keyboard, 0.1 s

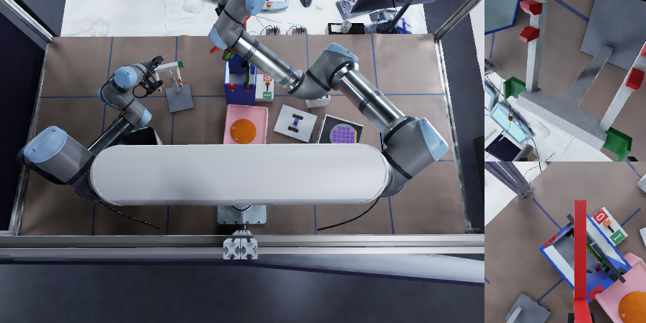R -60 1072 788, 0 100 -1, 74 -1 -67, 14. L -429 1275 745, 11 77 62, -80 44 -41, 87. Camera 1607, -1 98 21, 100 1 0

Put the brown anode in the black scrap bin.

R> x14 L> d3 r1 e1
